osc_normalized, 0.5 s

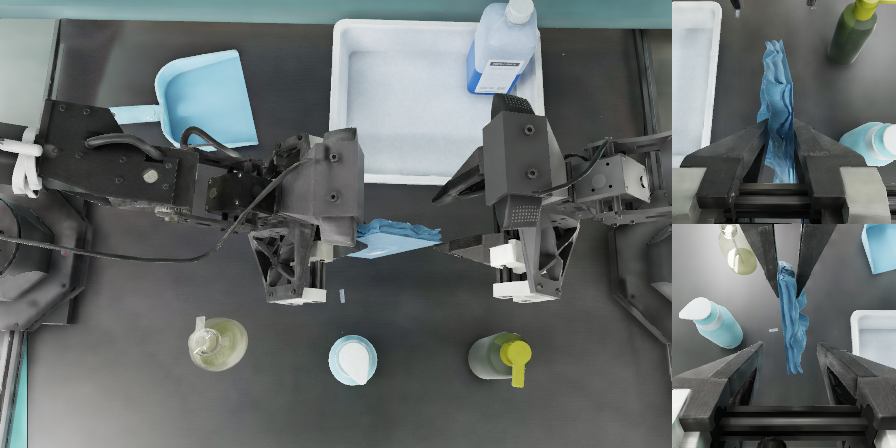R -12 -88 269, -1 70 -71, 100 0 -1, 39. L -15 -8 221, 0 -69 -72, -100 0 -1, 13. Camera -160 5 803, 26 1 -97, 2 -100 -1

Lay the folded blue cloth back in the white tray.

[0.014, 0.186, -0.211, -0.046, -0.071, 0.117, -0.18, 0.004, -0.002, 0.001, 0.000, 0.000, 0.000, 1.00]
